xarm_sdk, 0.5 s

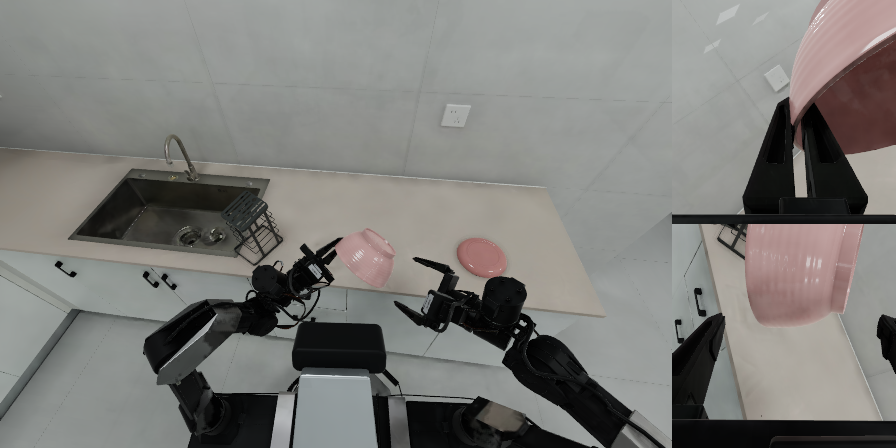R 204 -139 360, 62 75 -24, 69 -37 63, 92. L 308 5 358, 58 -75 33, -53 -65 -54, 5. Camera -97 -12 903, 64 4 -76, 4 -100 -2
right.set_servo_cartesian([203.8, -138.5, 360.4, 111.0, -47.6, 124.4])
right.set_gripper_position(836)
left.set_servo_cartesian([307.8, 5.1, 357.6, -58.3, -50.6, -167.8])
left.set_gripper_position(46)

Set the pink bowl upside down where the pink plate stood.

right.set_servo_cartesian([226.6, -111.9, 354.3, 111.4, -47.1, 124.0])
right.set_gripper_position(850)
left.set_servo_cartesian([308.0, 5.6, 357.8, -58.4, -50.5, -167.7])
left.set_gripper_position(0)
